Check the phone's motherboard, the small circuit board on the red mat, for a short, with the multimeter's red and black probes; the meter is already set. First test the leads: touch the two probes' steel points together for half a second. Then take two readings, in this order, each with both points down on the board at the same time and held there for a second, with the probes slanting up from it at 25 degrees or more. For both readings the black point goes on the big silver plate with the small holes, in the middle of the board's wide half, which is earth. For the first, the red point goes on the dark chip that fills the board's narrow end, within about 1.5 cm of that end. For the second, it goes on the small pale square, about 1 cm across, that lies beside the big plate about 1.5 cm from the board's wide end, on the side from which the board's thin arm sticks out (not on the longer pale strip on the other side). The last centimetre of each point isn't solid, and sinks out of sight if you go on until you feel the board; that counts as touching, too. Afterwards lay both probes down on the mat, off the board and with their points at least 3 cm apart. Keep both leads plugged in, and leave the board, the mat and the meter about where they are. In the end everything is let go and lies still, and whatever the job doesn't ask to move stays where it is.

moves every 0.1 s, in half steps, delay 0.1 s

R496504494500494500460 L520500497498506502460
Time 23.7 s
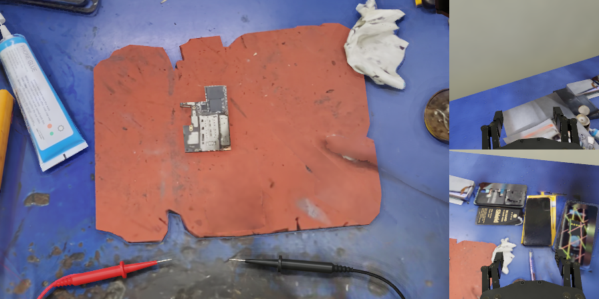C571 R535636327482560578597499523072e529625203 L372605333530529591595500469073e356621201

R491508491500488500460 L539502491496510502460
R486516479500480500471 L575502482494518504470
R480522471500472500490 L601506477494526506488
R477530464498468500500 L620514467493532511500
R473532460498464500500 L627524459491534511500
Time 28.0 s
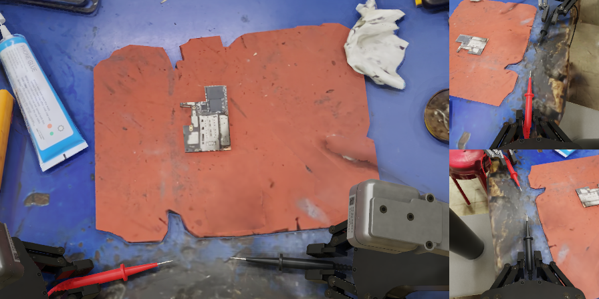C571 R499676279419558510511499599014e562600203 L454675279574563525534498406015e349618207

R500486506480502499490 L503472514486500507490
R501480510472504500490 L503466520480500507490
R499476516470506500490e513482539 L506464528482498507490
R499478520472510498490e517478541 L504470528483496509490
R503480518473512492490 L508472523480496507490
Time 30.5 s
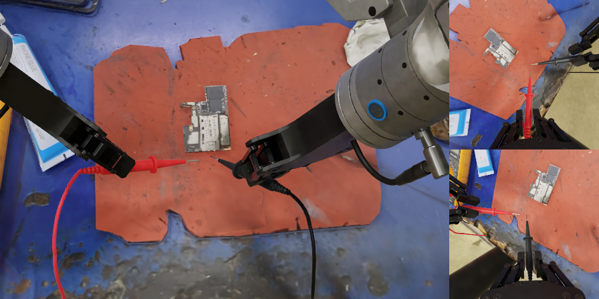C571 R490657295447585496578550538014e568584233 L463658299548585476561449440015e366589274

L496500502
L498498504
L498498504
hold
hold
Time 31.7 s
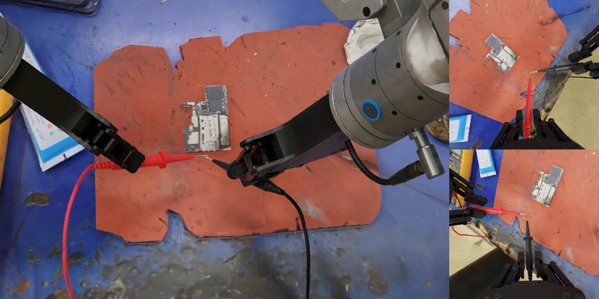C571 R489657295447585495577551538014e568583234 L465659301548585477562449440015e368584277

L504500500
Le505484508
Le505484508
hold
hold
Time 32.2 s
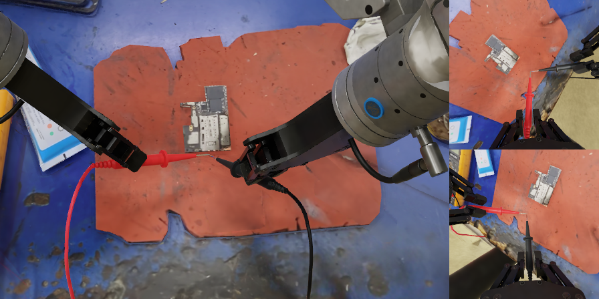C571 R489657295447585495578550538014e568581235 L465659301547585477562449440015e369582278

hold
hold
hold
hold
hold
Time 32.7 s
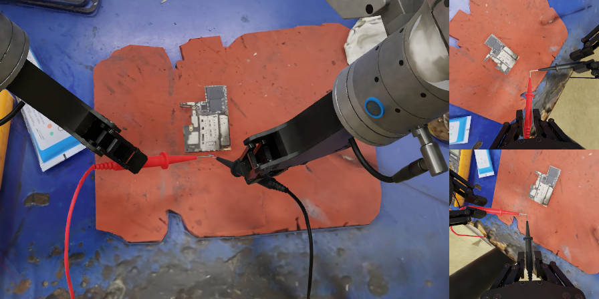C571 R489657295447585496578550538014e568581235 L465660301547585477562449440015e369582278

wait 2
R502498500498504498490 L498496500501498508490
R506494498496508498490 L494492502501498516490
R504498506494512494490 L498492522504498522490
R499504516489516493490e496484522 L499496538504496528490e562442532
R488518527490514495490e487490539 L506506558506496530490e586448530
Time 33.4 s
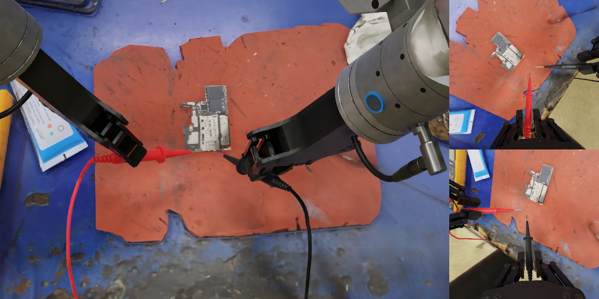C571 R490657296449586496581550530014e568580236 L465658302537590477569457442015e375578281

R489528535491514493490 L508516576508496529490
R486526527494510494490 L512520559503496520490
R487524519498506496490 L511520545503498512490
R491518511 L506520528501498508490
R492514503e493490517 L507518512
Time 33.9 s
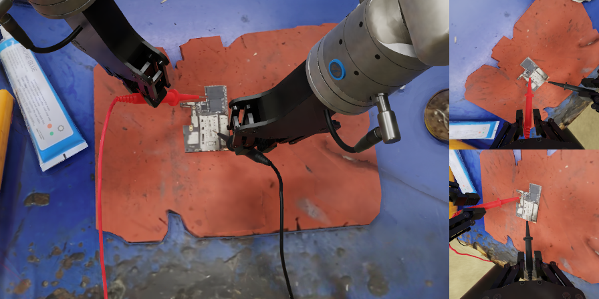C571 R487663303452587496585548520014e564581243 L468662316521596482577472442015e395573284

R496512500e497484516 L504514506
R500506502 L502512504
R498504502 L500508502
R496504500 L500508500e506494502
L500506498e504492502
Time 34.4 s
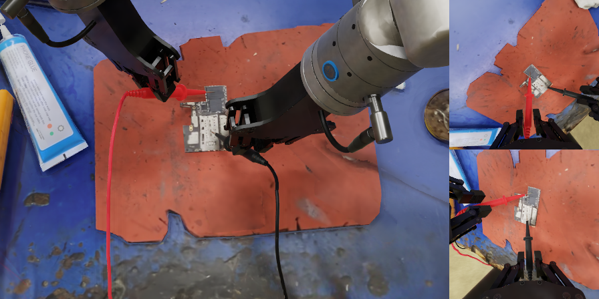C571 R487665303452588496586548519014e563579246 L469664318520596481577473443015e399574284

Re498492506 L496502502
Re498492506
hold
hold
hold
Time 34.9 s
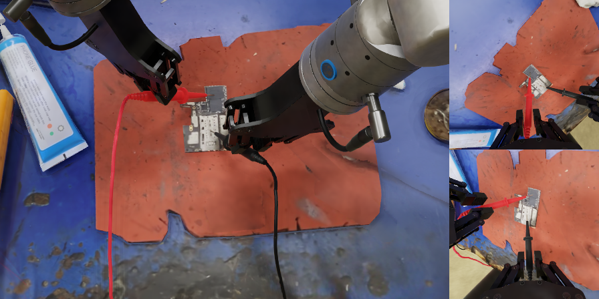C571 R486665304452588496586548519014e563578246 L470665317520596481577473443015e400574284

hold
hold
hold
hold
hold
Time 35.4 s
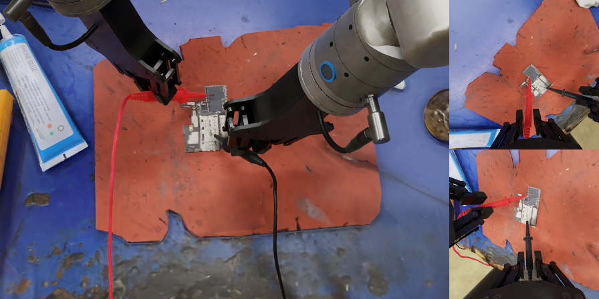C571 R486665303452588496586548519014e563578246 L469665317520596481577473443015e399573284

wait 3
L492492497
L485486491
L482484477
L481486465
L481494457
L485500455
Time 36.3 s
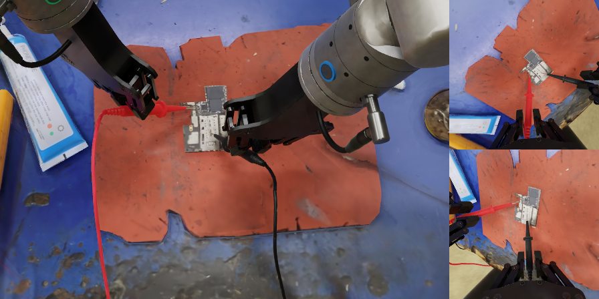C571 R486665303452588496586548519014e563578246 L465663312520596482578473443015e392570285

L495508464
L504512478
L509510487
L508508493
L506504498
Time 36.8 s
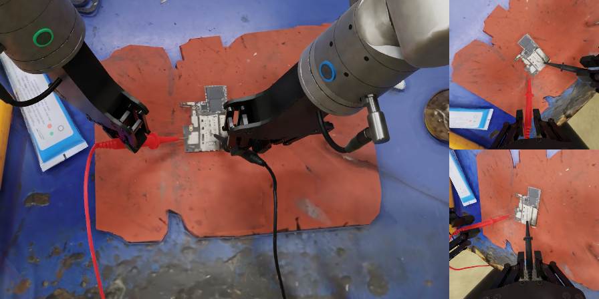C571 R486665303452588496586548519014e563578246 L463665307519596482577473443015e387570285

L506502498
L506500496
L506498496
L506498496
L506500496
L506500496
L504500496
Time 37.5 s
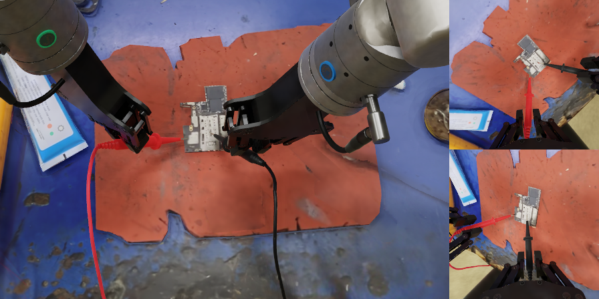C571 R486665303452588496586548519014e563578246 L464665307520596482577473443015e387570285

hold
hold
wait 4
R506498498506496502490 L496496498508502497490
R512494495514492503490 L492494495514504493490
R521496488524486504490 L485492491519506489490
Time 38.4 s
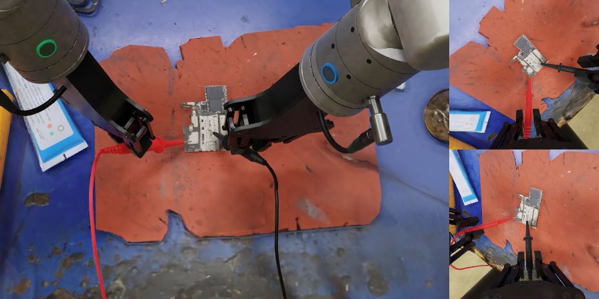C571 R487665303451587498585548523014e564578245 L464665306521596485576474441015e385571284

R525498486532482506490 L487490487525508484490
R527502484532480506490 L491494481527508484490
R527504484532480506490 L494500476527508484490
R527510486532482506490 L496506474525510484490e440528474
R529514488532482506490 L496508474525510484490e444532472
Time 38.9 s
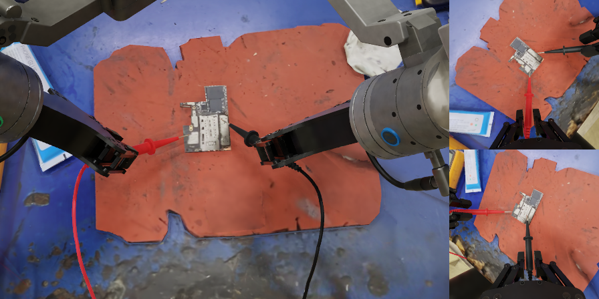C571 R493664302445582516576540552014e571574233 L462664303534594507569480430015e369572281

R527516490532480506490 L500510476525508482490
R527516490532480504490 L502512476525508482490
R530520494532482504490 L500518476523508484490
R532522496532482506490 L500522476523508484490
R532528498530482504490 L502526478525508486490
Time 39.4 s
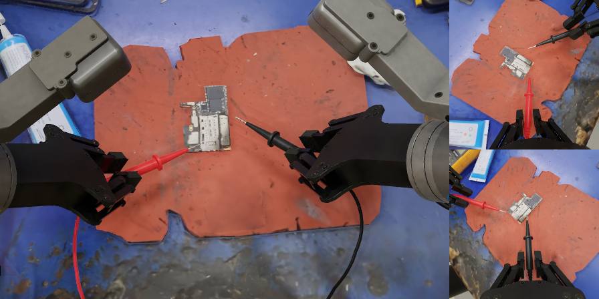C571 R498666302436570531561521576014e574572226 L463665299550582527560489421015e358578274

R532532500530482504490 L502530478525508486490
R524530500526486504490 L503530482519506489490
R520530499520490503490 L499532484513506491490
R512526499514492501490 L499526492512504493490e493528482
R510526499508494501490 L496526494506500498490e495526484
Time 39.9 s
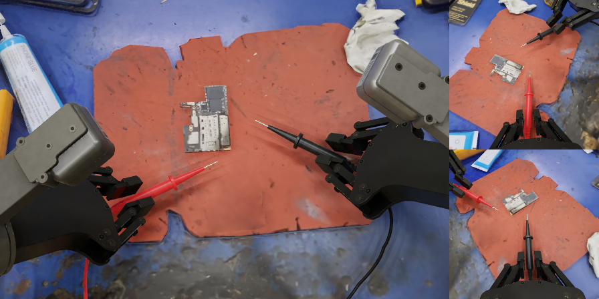C571 R504672303429559538549502587014e573575226 L465671296562569538554499416015e356585270

R506520500 L496518498
R506518498 L496512502
R502510496 L498506502
R502506496
hold
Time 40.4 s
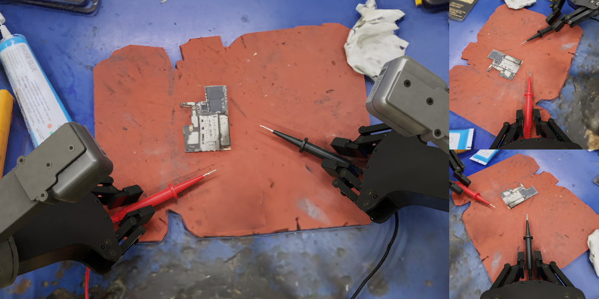C571 R505675303428557538547500588014e572578227 L465674295562568539554499416015e355588268

hold
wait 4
R500500498502500500520 L500500500500500500519
R500500500502500500520 L500500500500500500519
R500500500500500500516 L500498500500500500515
hold
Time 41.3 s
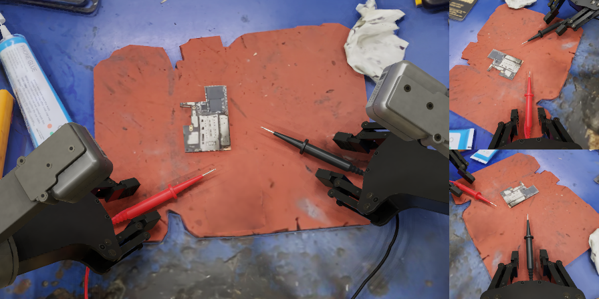C571 R505675303428557538547500588031e572578227 L465674295562568540554500416030e355588268

R502482500500500500508 L500482500500500500508
R502466500500500500508 L498468500500500500508
R512432499502500500537 L488434501502500500538
R520408495502500500534 L480408495502500500535
R522420496502502500521 L482416495502500498523
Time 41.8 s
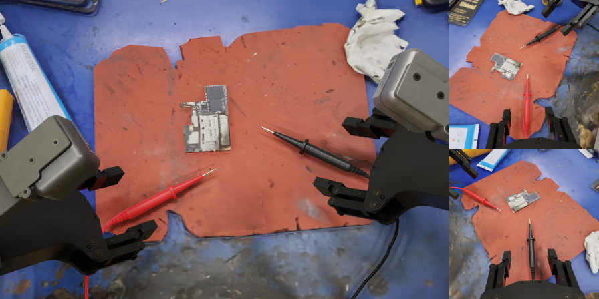C571 R506666301428558538547501588059e574573224 L463666294562568539554500416058e352584268

R518440497502500500505 L484438497502500498506e464480477
R510468497 L488468501e479496484
R504486504 L498488500
R498496502
R500498504
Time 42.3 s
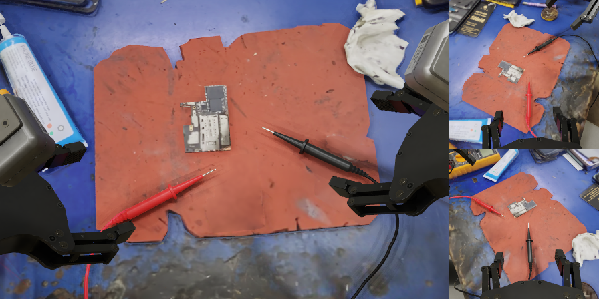C571 R509657300428558538547500588071e576566218 L460656293562568539554500416072e346580265

R500498504
R500496504
hold
hold
hold
hold
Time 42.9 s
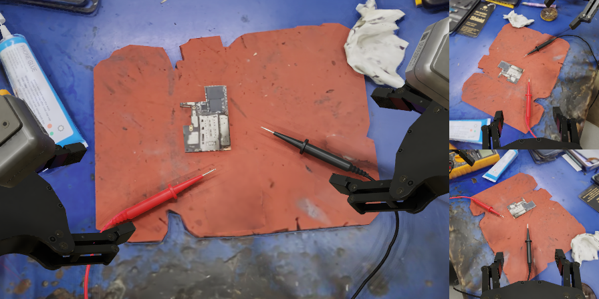C571 R509656301428558538547500588071e576566218 L460655293562568539554500416072e346580265

hold
hold
hold
hold
hold
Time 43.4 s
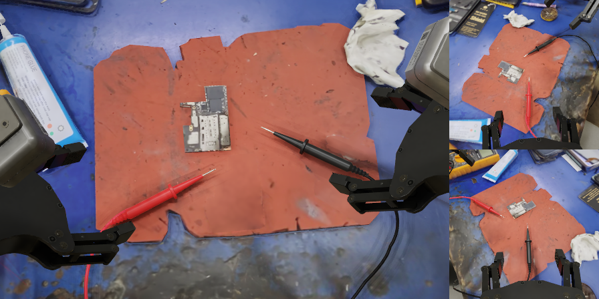C571 R509656301428558538547500588071e576566218 L460655293562568539554500416072e346580265

hold
hold
hold
hold
hold
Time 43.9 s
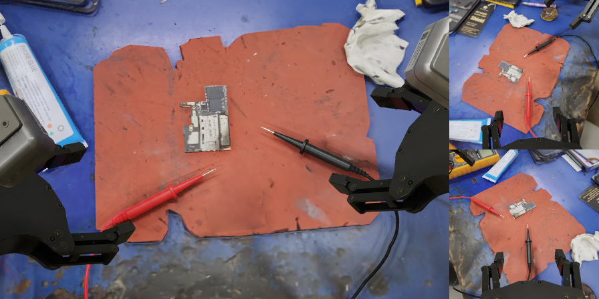C571 R509656301428558538547500588071e576566218 L460655293562568539554500416072e346580265

done
